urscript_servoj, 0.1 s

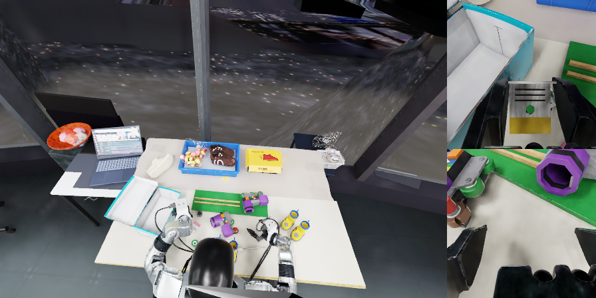R joints -13 -39 -5 0 24 31 52, 317 -166 39, 59 67 -45, 69 -71 -15, 83. L joints -32 39 -5 -29 -94 53 88, 333 204 118, 77 35 -53, 36 -93 -8, 37. Camera -85 -15 1019, 67 5 -74, 11 -99 3
servoj([-0.2344, -0.6760, -0.0867, -0.0080, 0.4172, 0.5341, 0.9032]) # right
rq_move(0) # right
servoj([-0.5566, 0.6879, -0.0896, -0.5083, -1.6368, 0.9277, 1.5402]) # left
rq_move(142) # left

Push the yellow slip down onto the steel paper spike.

servoj([-0.4060, 0.5734, -0.1607, -0.4826, -1.3558, 0.7798, 1.3391]) # left
rq_move(161) # left
